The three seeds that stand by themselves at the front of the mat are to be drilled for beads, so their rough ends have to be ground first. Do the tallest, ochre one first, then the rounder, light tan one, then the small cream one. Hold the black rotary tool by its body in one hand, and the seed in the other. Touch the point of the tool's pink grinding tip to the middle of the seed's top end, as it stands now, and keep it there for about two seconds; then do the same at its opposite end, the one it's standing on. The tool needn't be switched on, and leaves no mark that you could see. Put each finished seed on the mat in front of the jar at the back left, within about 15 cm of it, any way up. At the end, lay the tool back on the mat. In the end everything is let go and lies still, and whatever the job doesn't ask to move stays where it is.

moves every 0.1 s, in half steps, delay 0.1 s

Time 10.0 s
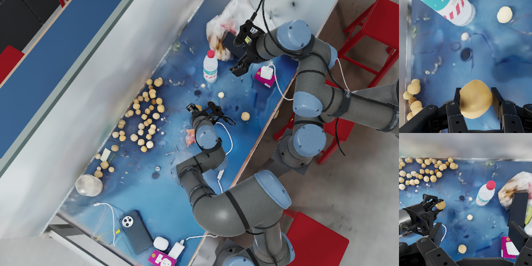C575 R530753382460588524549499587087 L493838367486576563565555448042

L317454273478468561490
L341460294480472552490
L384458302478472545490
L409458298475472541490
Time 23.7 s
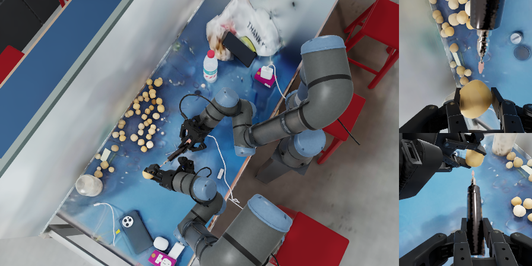C575 R478820317443567453436500577024 L445823293425561527542574448042

R492500494
R493498496
R493498496
R493500496
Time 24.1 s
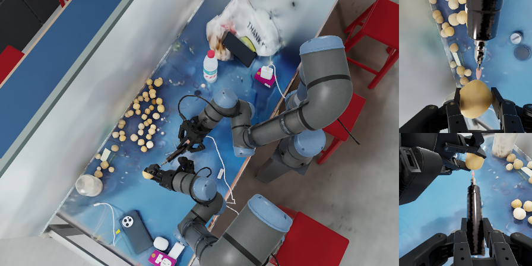C575 R477820316442567453436500577024 L445823293425561527542574448042

R493500496
R493500498
R493500498
R495502497
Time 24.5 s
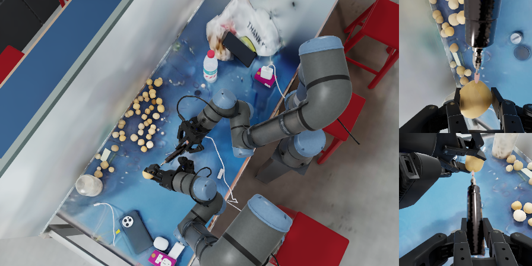C575 R476819315442567453436500577024 L445823293425561527542574448042

R495502497
R495500497
R493500498
R495502497
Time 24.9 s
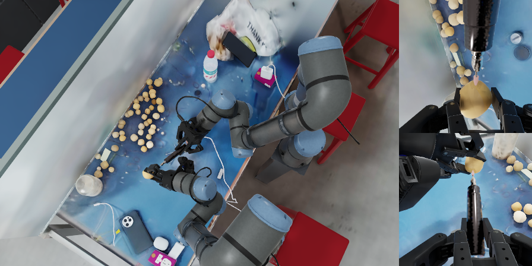C575 R475819315442567453436500577024 L445823293425561527542574448042

R493502498
R495502497
R493502498
R495504497
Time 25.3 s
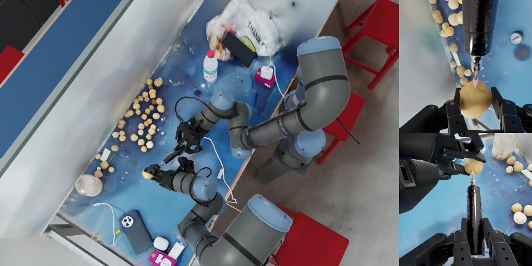C575 R474819314442567453436500577024 L445823293425561527542574448042

R496502499
hold
hold
hold
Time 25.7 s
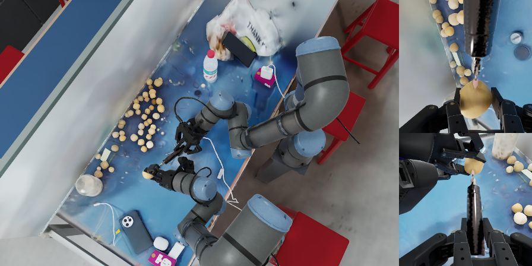C575 R474820314443567453437500577024 L445823293425561527542574448042

hold
hold
hold
hold
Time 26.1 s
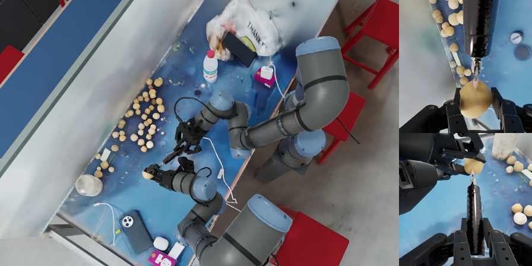C575 R474820314443567453437500577024 L445823293425561527542574448042

hold
hold
hold
hold
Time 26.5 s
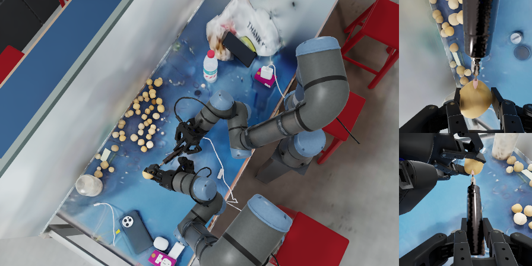C575 R474820314443567453436500577024 L445823293425561527542574448042

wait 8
R502502501
R505500503
R507500504
R508500506
R510500506 L500500500501504498490
R510500506 L500500500504510493490
R509500504 L500500502511520487490
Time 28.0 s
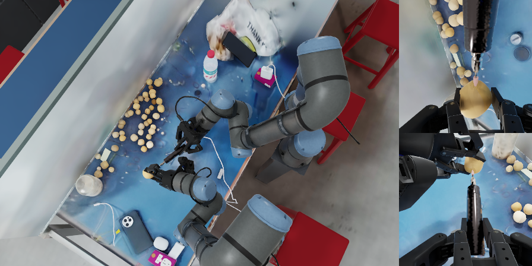C575 R475820315443567453436500577024 L445823293426561528542574448042

R508500506 L500498502516526482490
R508500506 L500498502518530479490
R508500506 L499496502517530477490
R507500502 L499498502511520485490
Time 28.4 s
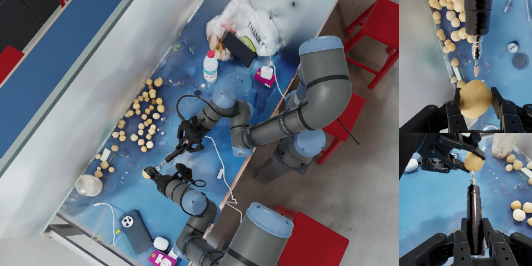C575 R476820316443567453436500577024 L445823294440566545542574448042

R505500503 L500498502511518487490
R505500505 L502500501509518487490
R505500505 L500498500511520487490
R507500504 L500496502511520487490
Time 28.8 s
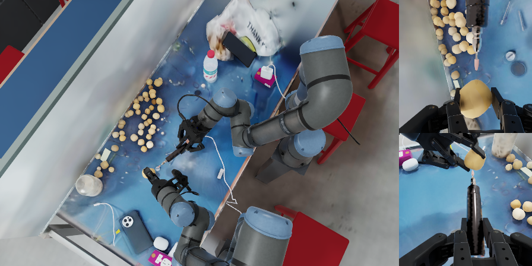C575 R477820316443567453436500577024 L445823294452567557542574448042

R507500502 L499496502511520487490
R507500504 L498496500513522485490
R507500504 L499496502511522487490
R507500504 L498496500513520486490
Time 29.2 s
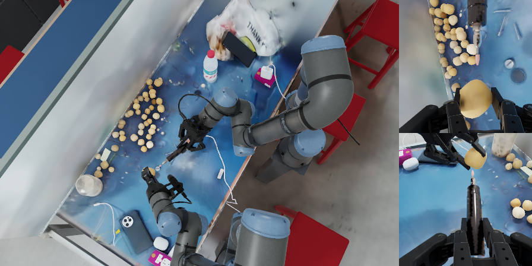C575 R477820317443567453436500577024 L445822294467566567542574447042

R507500504 L499496502511520487490
R505500505 L498496500513520485490
R505500505 L499496502511522485490
R505500503 L498496500513522485490
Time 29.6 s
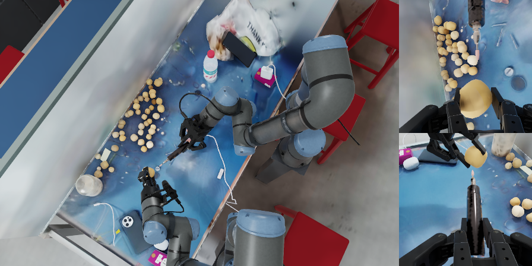C575 R478820318443567453436500577024 L445822295482563575542574448042

R505500503 L500498500512486458490
R504500501 L500498500513450427490
L500500500511424403490
L500500500511424403490
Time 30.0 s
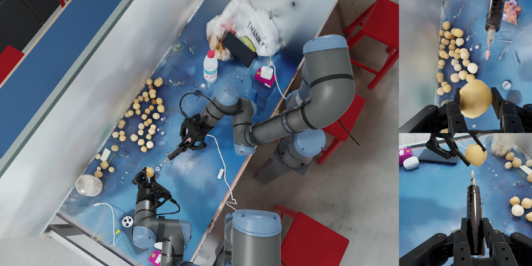C575 R479820318443567453436500577024 L445821295491561579570560462042

L498500500511426403490
L500500500511424401490
L500500500511426403490
L500500500511424403490
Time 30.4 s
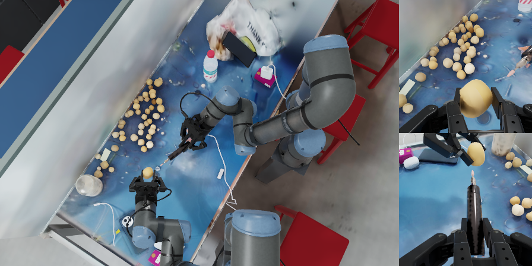C575 R479820318443567453436500577024 L445821295491561579600506507042

L500500500511426403490
L500502500511426401490
L500502498511426403490
L498500500509424403490
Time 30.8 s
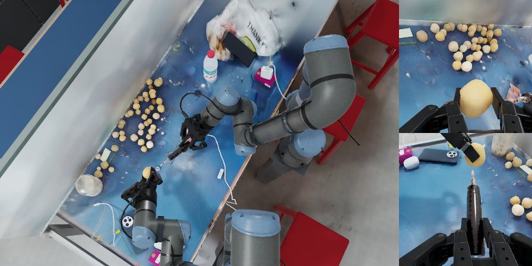C575 R479820318443567453436500577024 L446822295491561579577454543042

L498500499509424403490
L500500500511426403490
L498500499511426403490
L500500500511424403490
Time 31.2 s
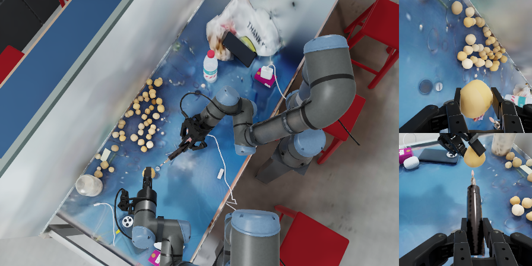C575 R479820318443567453436500577024 L445821295491561579501421561042

L500500500506452439490
L500500500502480475490
hold
hold
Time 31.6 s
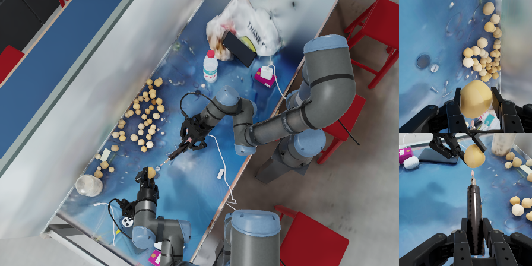C575 R479820318443567453436500577024 L445822295491561579459426553042

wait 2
R496502499
R489502498
R485504497
R485502496
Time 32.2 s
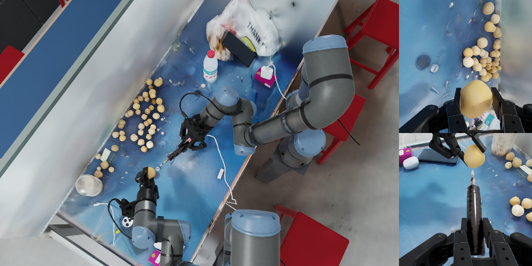C575 R478820318443567453436500577024 L445821295491561579459426553042

R491502496
R491502496
R489504498
R489504497
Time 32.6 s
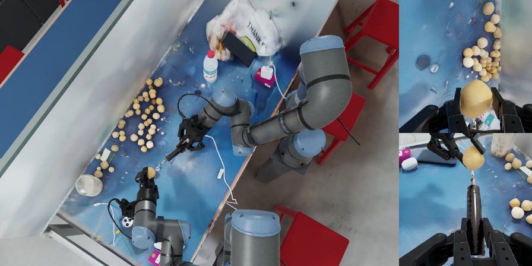C575 R476820317443567453436500577024 L445822295491561579459426553042

R489502498
R491502498
R489502498
R493504498
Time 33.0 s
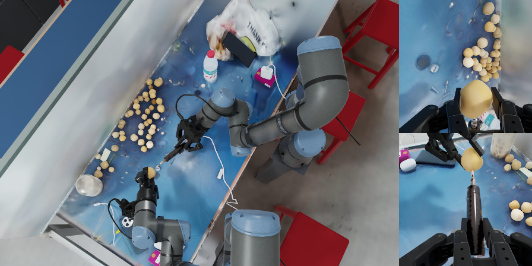C575 R475820317443567453436500577024 L445822295491561579459426553042

R493502498
R493502498
R493502498
R493502498
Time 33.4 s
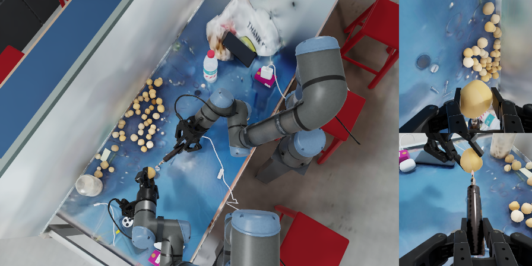C575 R474820316443567453436500577024 L445822295491561579459426553042

R493502498
R494502499
R495502497
R495500497
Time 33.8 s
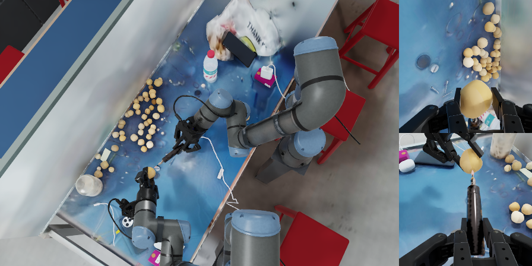C575 R473821316443567453436500577024 L445822295491561579459426553042

R495500495
R495502497
R495502497
R496502499
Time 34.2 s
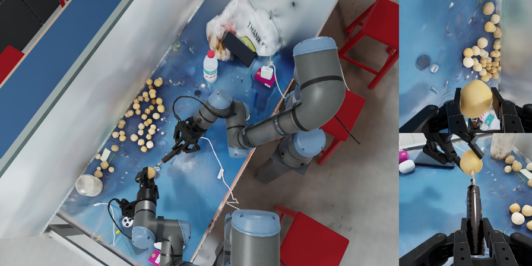C575 R472821315443567453436500577024 L445822295491561579459426553042

R498500499
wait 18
R502500501
R503500503
R503500503
R503500505
R505500505
R506500507
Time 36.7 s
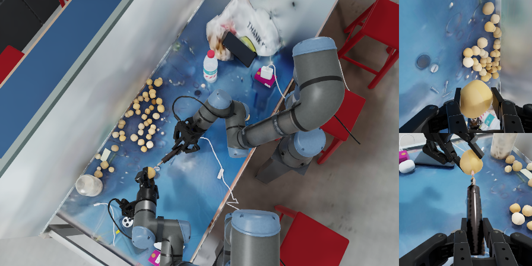C575 R472821315443567453436500577024 L445821295491561579459426553042

R506500507
R504500507
R506500507
R506500507
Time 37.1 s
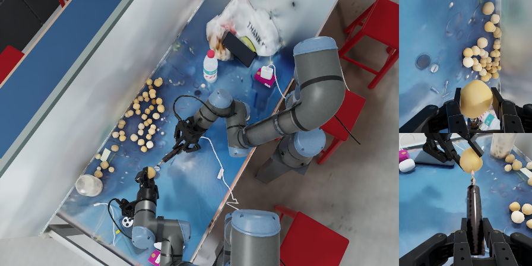C575 R473821316443567453436500577024 L445821295491561579459426553042

R505500505
R503500503
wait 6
L498500500
L489502498500504508490
L479506499498508517490
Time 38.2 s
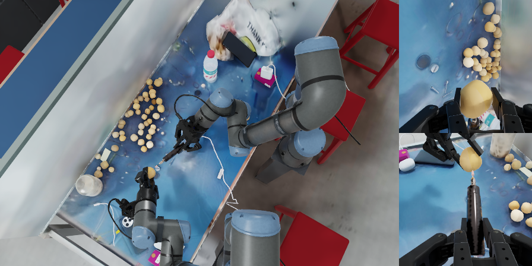C575 R473821317443567453436500577024 L445822295491561579459426553042

L468510495496514528490
L460514495494520536490
L451516493494524543490
L445520493491526549490
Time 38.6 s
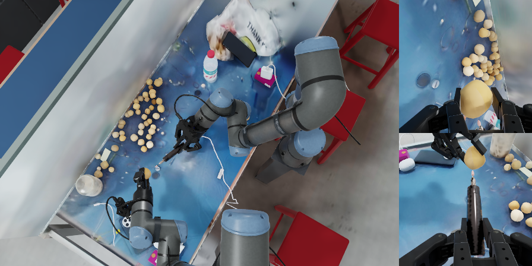C575 R473821317443567453436500577024 L440824294488561578478421558042

L438524492490528554490
L436528491488532559490
L434530489486534561490
L435532487485534563490
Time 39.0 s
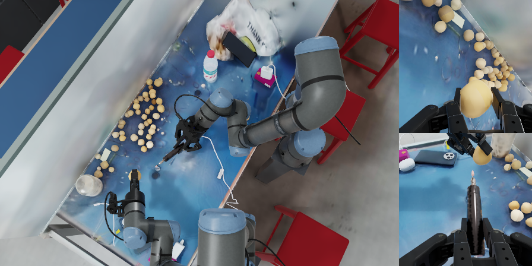C575 R473821317443567453436500577024 L429828293482561577516424563042

L435534487483534564490
L437536489483534564490
L439536488480532562490
L443536487482530560490
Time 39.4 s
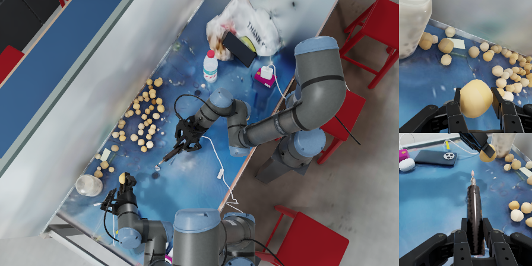C575 R473821317443567453436500577024 L418833291475560576552443563042

L447534486481528556490
L452534489481528550490
L458532490480524546490
L467526490483520539490
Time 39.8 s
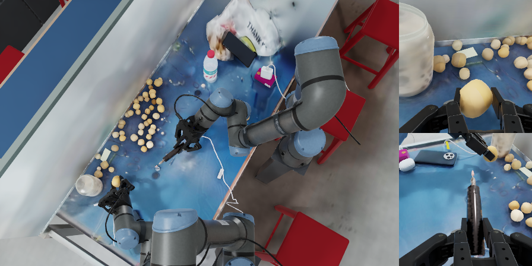C575 R473821317443567453436500577024 L408841289467559574581478554042

L473522492487516532490
L480516495491512523490
L487510497496508515490
L495504497498504507490
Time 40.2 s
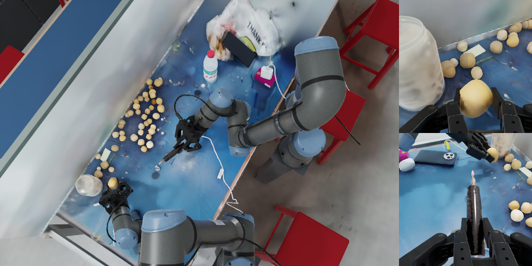C575 R473821317443567453436500577024 L403845287463558573588498547042

hold
hold
hold
hold
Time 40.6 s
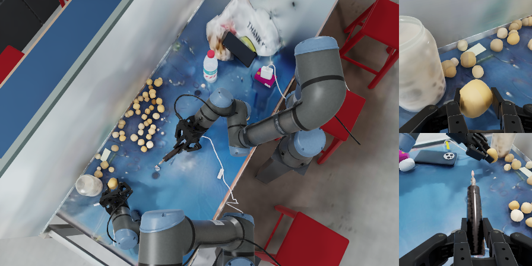C575 R473821317443567453436500577024 L403845287463557573589500546042

L498502500
L499506502
L499510502
L500510502
L500510502
L500510502
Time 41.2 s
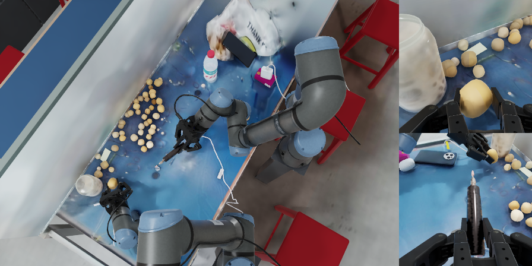C575 R473821317443567453436500577024 L403846287462557573589500546042

L500508502
L500508502
L500506502
L500508502
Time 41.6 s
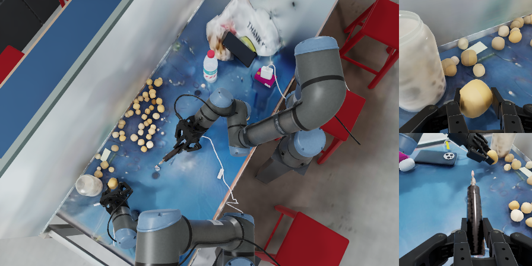C575 R473821317443567453436500577024 L403847287462557573589500546042

L500506502
L500508502
L500508502
L500508502
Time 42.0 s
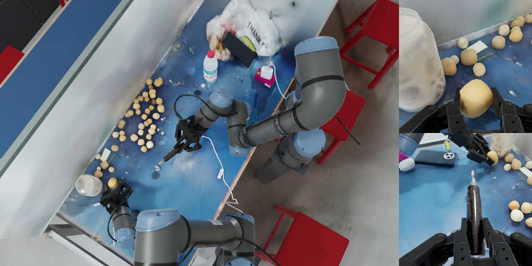C575 R473821317443567453436500577024 L402848288462557573589500546042

L500508502
L500508502
L500508502
L500506502
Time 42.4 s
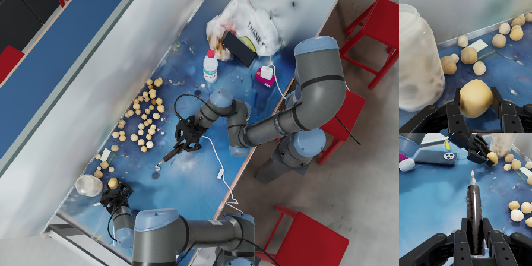C575 R473821317443567453436500577024 L402849288462557573589500546042

L500504502
hold
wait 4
L500500500500500500517
L500500500500500500517
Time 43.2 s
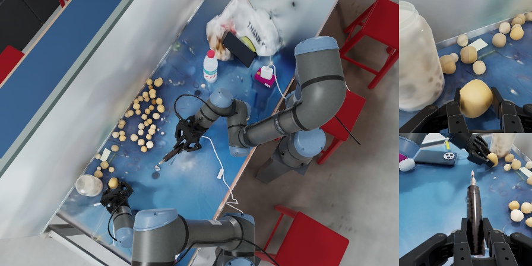C575 R473821317443567453436500577024 L402850288463557573589500546042

L500500500500500500517
L500500500500500500512
hold
hold
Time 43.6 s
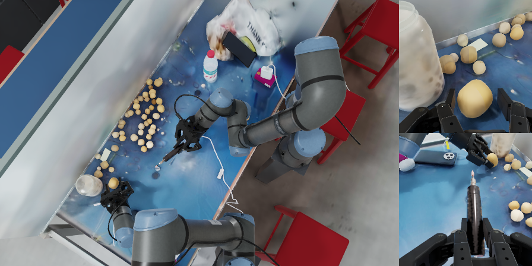C575 R473821317443567453436500577024 L402850288463557573589500546058

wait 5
L503490495
L504480491
L507470486
L507470486
L509470485
L509470485
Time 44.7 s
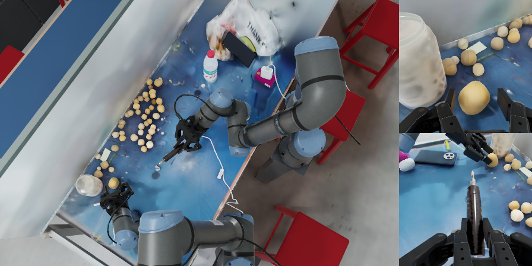C575 R473821317443567453436500577024 L403845286463558573589500546058

L507470486
L507470486
L504480491
L503490497
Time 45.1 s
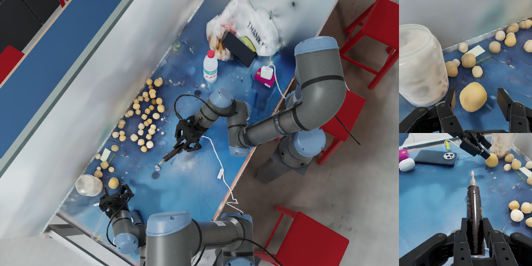C575 R473821317443567453436500577024 L405840284463558573589500546058

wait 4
R501496504
R507484511
R514468523500502500490
R525448535
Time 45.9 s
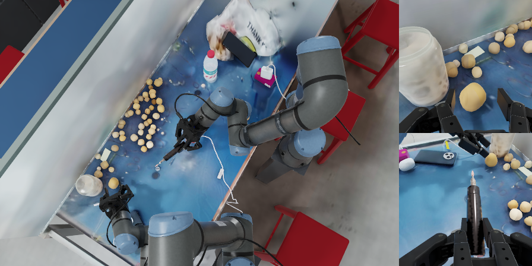C575 R474820318443567453437500577024 L405840283463557573589500546058

R536434545500504500490
R552422551500506500490
R563414557500506500490
R581410561500506500490
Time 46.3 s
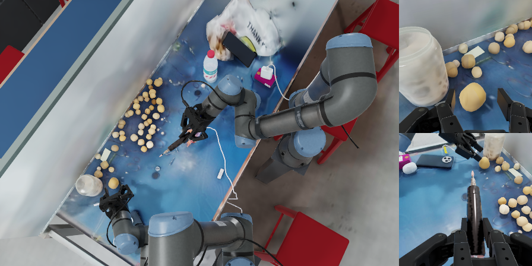C575 R480810325442567455439500579024 L405840283463557573589500546058

R595408559502506500490
R608406554500508500490
R620414545500508500490
R628422537500508500490
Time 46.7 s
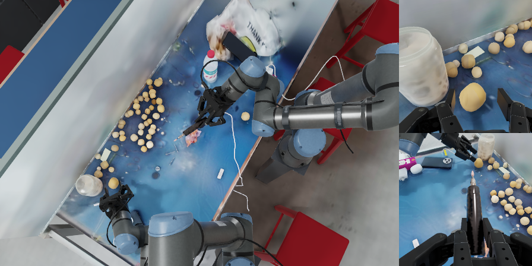C575 R496793336440568458442500582024 L405840283463557573589500546058

R636432526500508500490
R638442516500508500490
R635452506498508500490
R629464495499508502490
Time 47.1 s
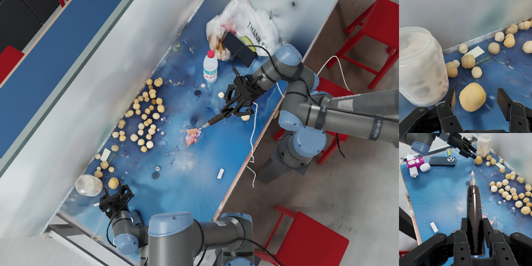C575 R523779342438568461447500585024 L405840283463557573589500546058

R619474489499508502490
R605482483500506502490
R590490482500506500490
R572494482
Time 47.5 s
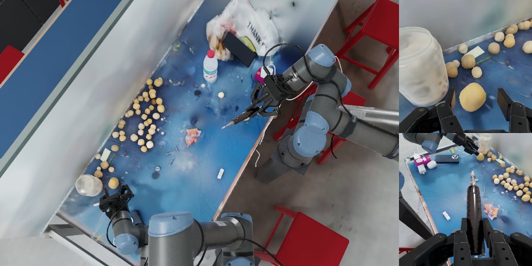C575 R542775340435567464451500587024 L405840283463557573589500546058

R554496485
R532498488498502500490
R513496495
hold
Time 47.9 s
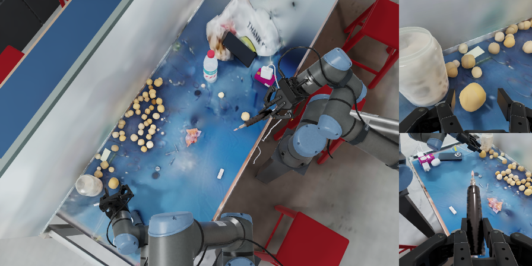C575 R554774337434567465453500588024 L405840283463557573589500546058

hold
hold
hold
hold
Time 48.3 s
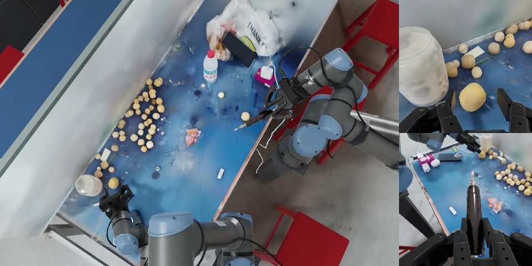C575 R554774337434567465453500588024 L405840283463557573589500546058

hold
hold
hold
hold
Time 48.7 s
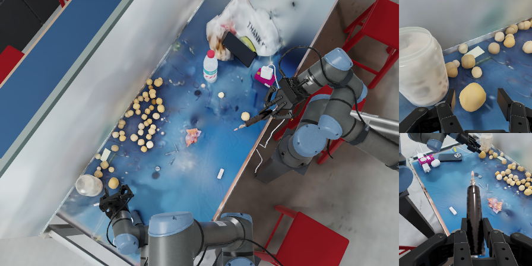C575 R554774337434567465453500588024 L405840283463557573589500546058

hold
hold
hold
hold
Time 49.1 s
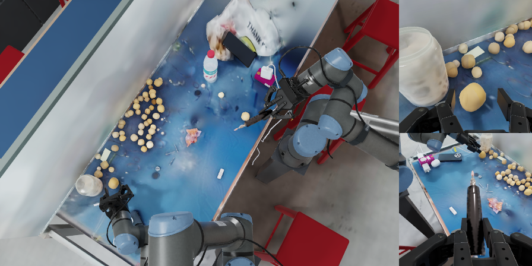C575 R554774337434567465453500588024 L405840283463557573589500546058

hold
hold
hold
hold
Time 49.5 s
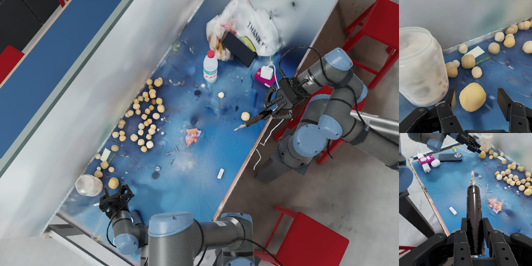C575 R554774337434567465453500588024 L405840283463557573589500546059

hold
hold
hold
hold
